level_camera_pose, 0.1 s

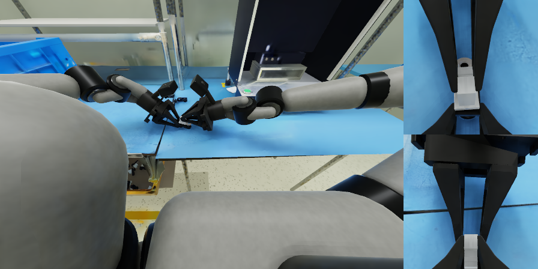R -56 251 318, -92 36 14, 13 -6 99, 10. L -84 278 324, 73 67 -12, -20 3 -98, 17. Base. Camera 296, 0 72 69, 100 0 0
R486563330408536514513494599010 L479570331573567488480503402017 B500500500

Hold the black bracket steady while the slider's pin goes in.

R486565329408536514513495599000 L479570330573568487481502402000
